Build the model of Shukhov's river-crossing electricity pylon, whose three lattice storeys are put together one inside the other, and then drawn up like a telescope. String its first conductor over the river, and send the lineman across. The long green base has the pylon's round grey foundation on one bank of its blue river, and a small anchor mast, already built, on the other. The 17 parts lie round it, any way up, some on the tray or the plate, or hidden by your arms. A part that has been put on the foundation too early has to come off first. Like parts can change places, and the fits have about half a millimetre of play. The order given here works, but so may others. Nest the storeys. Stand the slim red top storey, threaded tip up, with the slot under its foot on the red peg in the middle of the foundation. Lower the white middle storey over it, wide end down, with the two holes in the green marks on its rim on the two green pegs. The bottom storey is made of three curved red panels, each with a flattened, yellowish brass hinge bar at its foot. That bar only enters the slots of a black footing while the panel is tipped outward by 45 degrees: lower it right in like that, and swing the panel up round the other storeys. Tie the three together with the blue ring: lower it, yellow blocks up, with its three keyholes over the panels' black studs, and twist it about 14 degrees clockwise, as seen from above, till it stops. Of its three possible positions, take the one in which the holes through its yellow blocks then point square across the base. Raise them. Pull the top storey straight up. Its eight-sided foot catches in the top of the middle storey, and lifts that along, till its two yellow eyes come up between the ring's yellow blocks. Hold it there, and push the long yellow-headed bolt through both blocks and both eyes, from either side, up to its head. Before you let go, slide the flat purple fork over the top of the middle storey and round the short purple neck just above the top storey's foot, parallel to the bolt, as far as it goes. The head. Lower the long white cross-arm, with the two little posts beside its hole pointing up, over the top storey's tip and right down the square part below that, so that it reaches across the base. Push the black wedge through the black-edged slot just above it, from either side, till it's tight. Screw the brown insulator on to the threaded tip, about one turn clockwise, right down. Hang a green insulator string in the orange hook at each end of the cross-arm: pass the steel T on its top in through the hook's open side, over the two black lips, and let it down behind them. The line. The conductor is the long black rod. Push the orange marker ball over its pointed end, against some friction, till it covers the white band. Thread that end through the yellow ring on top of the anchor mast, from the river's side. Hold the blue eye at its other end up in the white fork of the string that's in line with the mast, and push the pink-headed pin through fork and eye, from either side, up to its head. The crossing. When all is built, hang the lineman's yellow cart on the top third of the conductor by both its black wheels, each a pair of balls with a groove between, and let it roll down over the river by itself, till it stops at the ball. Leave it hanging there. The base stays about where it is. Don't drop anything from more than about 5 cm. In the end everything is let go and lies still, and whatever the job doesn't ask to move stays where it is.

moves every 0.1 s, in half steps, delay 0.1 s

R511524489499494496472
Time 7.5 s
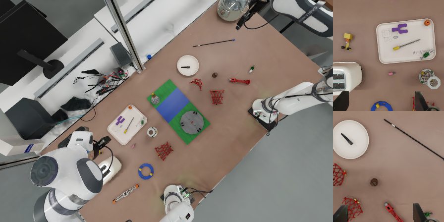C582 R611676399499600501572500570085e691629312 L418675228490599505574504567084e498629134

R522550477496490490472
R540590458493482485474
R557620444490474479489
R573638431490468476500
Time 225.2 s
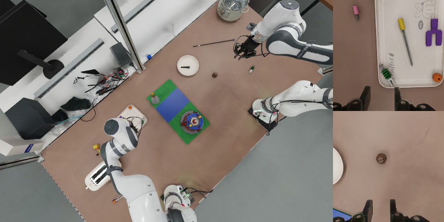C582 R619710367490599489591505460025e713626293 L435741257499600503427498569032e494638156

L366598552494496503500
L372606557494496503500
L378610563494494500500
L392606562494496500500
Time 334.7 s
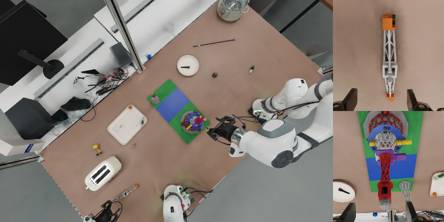C582 R562687259467587537425500434068e692628288 L411772114542588525447501585066e473636114

L522584532
L515570528506498497500
L512558525506498497500
L509548522507498498500
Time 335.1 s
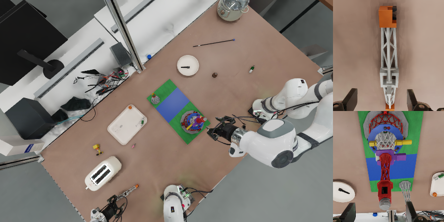C582 R562687259467587537425500434068e692628288 L416783118542587524447503585066e470638114

L505542521507498498500
L503534517506498500500
L502532516506498500500
L499532516508498500500
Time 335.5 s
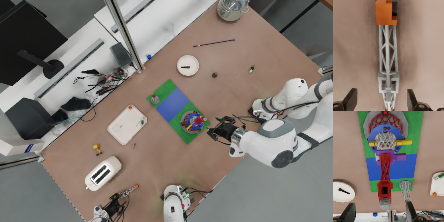C582 R562687259467587537425500434068e692628288 L418787119542588523447503585066e468639114

L499530516508498500500
L499532516508500500500
L497534514507500498500
L497530514507498498500
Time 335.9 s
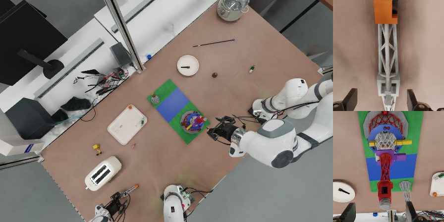C582 R562687259467587537425500434068e692628288 L419789120542588524447503585066e468639114

L495524514507498498500
L493520513507498498500
L492516511506498500500
L492516511507498501500
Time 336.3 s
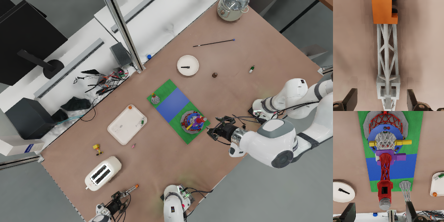C582 R562687259467587537425500434068e692628288 L419790120543587524447503585066e467640115

L492516511506498500500
L494514509506500500500
L496512504
L493506502
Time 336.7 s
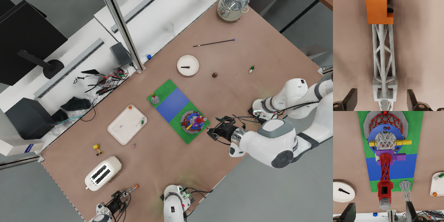C582 R562687259467587537425500434068e692628288 L419792122542587526447501585066e466641114

L492502500
L491498497
L494496497
L499496499
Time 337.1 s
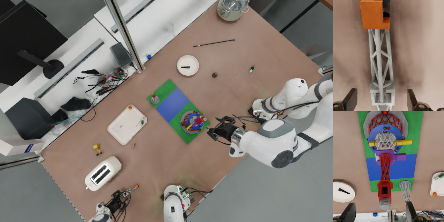C582 R562687259467587537425500434068e692628288 L418792122542587526447500585066e465641114

hold
L504498499
L504498499
L504498499
L504498499
L504498499
L503498500
hold
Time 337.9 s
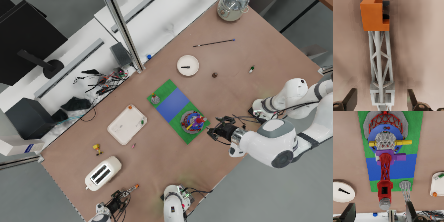C582 R562687259467587537425500434068e692628288 L418792121542587526447500585066e465641114

hold
hold
L500498500500500500460
L500498500500500500460
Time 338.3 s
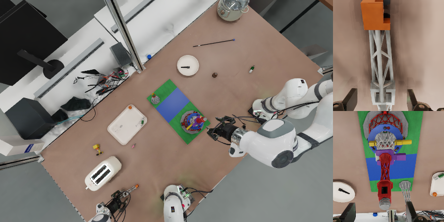C582 R562687259467587537425500434068e692628288 L418792121542587526447500585065e465641114

L500498500500500500460
L500498500500500500460
L500498500500500500463
L500498500500500500469
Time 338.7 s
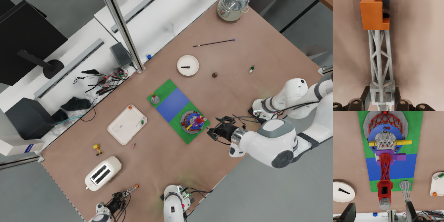C582 R562687259467587537425500434068e692628288 L418792121542587526447500585031e465641114

L500498500500500500469
L500498500500500500469
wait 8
R523498517497510500500 L500472500
R546498530496520501500 L501446501
R586496558493536502500 L507416507
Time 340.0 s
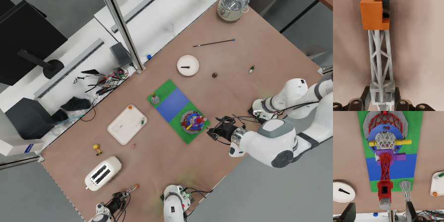C582 R562687260468587538423499436068e694627288 L418790122543586527447500585031e466640115

R623492580489548500500 L513398513
R653492604487556502500 L529388525
R667492618486562503500 L544390535496496501490
R672498628486566506500 L567382548493494502490
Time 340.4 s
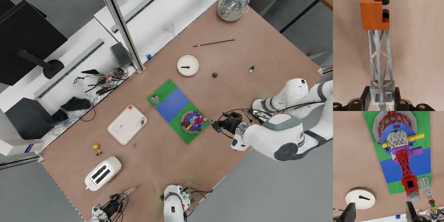C582 R575685271478589540410497458068e703627288 L419776125543585529448498585031e476635116

R670506632485568507500 L583374561493494502490
R662514635483570509500 L593366571493494502490
R655520636480572509500 L596362576493492504490
R645528638480572509500 L597364581494492506490
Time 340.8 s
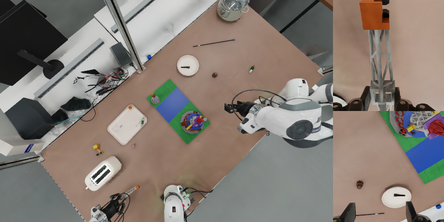C582 R595684291489590542401492492068e719628287 L429756135545585528447499585031e495629118

R636532638479574510500 L599370582494490506490
R624538640479574510500 L602376582493490504490
R617544638478576512500 L602382582493490504490
R603550638478576512500 L600390583493490504490
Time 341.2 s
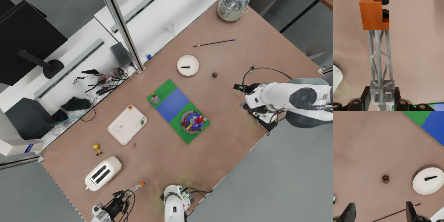C582 R610687314500593538405488530068e729630285 L442736149544585529446499584031e519628119

R591556639476578513500 L600394586492490506490
R573564638476578513500 L602402588492488506490e647544481
R554568636476578516500 L602406588492488506490e635550475
R532576634476578516500 L603412592492488506490
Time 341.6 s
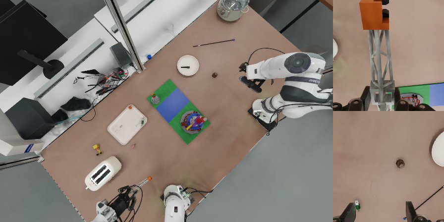C582 R621694338509595529425487565068e729630284 L457718164544585530445499584031e539632118

R510582633476578516500 L605416593493488504490
R490582619476570513500 L605424596493488504490
R478580606478564512500 L603426597492486506490
R472562581482550510500 L601430600492486506490
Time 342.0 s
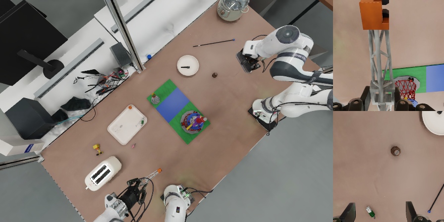C582 R624705359512598518454489588068e720628287 L474704179544585531444499583031e552638114

R468544561483540509500 L601432603492486506490
R475524531487526507500 L601440606493486504490
R483508509490516507500 L601446609493486504490
R489500495493508507500 L601452612493486504490
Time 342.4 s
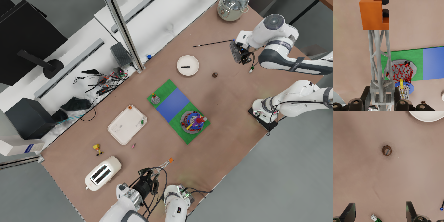C582 R621711369513598512469492595068e711626293 L491693196542585531442499582031e560644111

R494496486493504507500 L601458614493486504490e523520494
R496498485493504507500 L601464617493484504490e516514498
R497498483493502507500 L599468622493484504490
R500498489494502506500 L598474626496482504490
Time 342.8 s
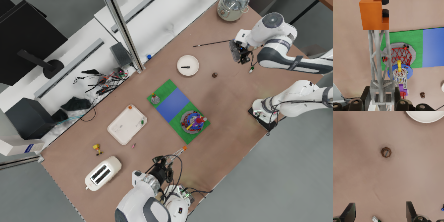C582 R620711368512599511471493595068e710626293 L510686213542585531441500581031e564647109

R503498491 L595480629496482504490
R503498494 L592484632496482504490
R503498494 L593488634496484504490
R503498494 L591488639496484501490
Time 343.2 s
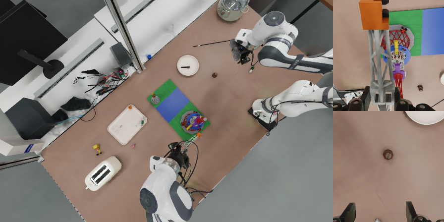C582 R620710368510599509472494596068e711626293 L529682230539586532439499579031e565648111

R503500494 L590488643496484499490e475474557
R504504496 L587488649497484497490e467468568
R506506497 L587488651496486496490
R506506497 L583490644497486494490
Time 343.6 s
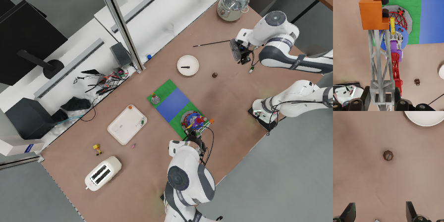C582 R619710367510599509472494596068e711626293 L547681248536587533436498577031e565648117

R504504499 L577494636497488494490
L544516604498488493490
L518536573500490494490
L494532547500490494490
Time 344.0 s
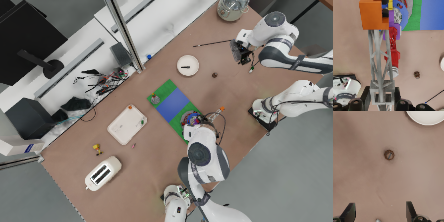C582 R620710367510599509472494596068e712626293 L560683262536587532435499576031e564646124

L482522530499488496490
L478512523499490496490
L476508522500490497490
L476508522501490496490
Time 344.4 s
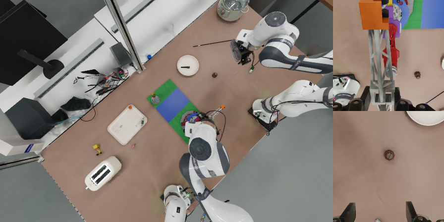C582 R620710367510599509471494596068e712626293 L560685263537587532435499576031e564646126

L476508522500490497490
L480508517499490496490
L489508511499494496490
L496504507
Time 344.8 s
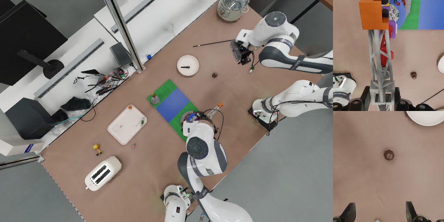C582 R620710367510599509471494596068e712626293 L557685266537587534432500573031e563646127

hold
hold
hold
hold
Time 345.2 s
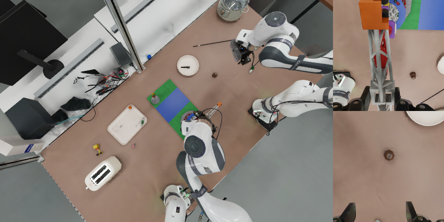C582 R620710367510599509471494596068e712626293 L557686266537587534432501573031e562645128

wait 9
L503506494501502504490
L504514490503504508490
L504520490503504508490
L498526490502504507490
L490532493502502507490
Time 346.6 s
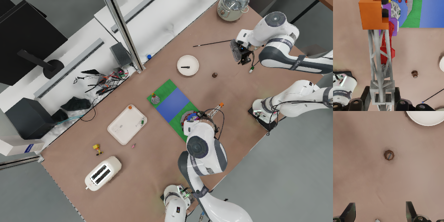C582 R620710367510599509471494596068e712626293 L560686266538586533433500574031e562645127

L486536495502502507490
L486534497502502507490
L487532496502502507490
L490530496503502506490
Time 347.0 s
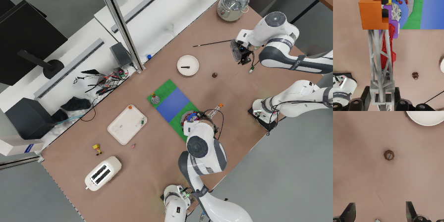C582 R620710367510599509471494596068e712626293 L560688266537587533433501574031e562645126

L490528496503502506490
L490530496503502506490
L490530496503502506490
L491526497503502506490
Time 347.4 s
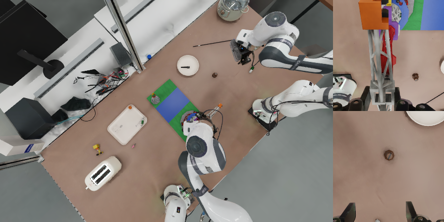C582 R620710367510599509471494596068e712626293 L559690266537587533433501574031e563645126

L490522496502502507490
L491522494502502507490
L491522494502502507490
L491522494502502507490
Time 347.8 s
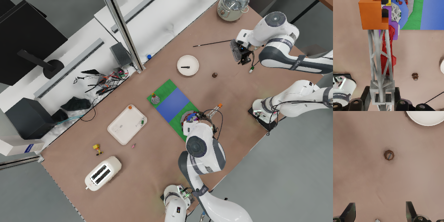C582 R620710367510599509471494596068e712626293 L559690266537587534433500574031e563646126

L491522494502502507490
L491522492
L491522492
L491522492
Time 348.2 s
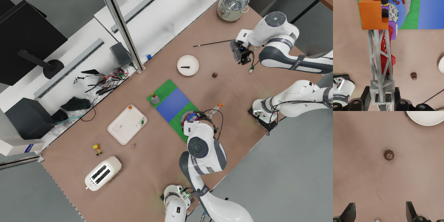C582 R620710367510599509471494596068e712626293 L559690266536587535433498574031e564646126

L491522492
L491522492
L490516490
L489508489
L487502487
L487494485
L487498485
L488500486
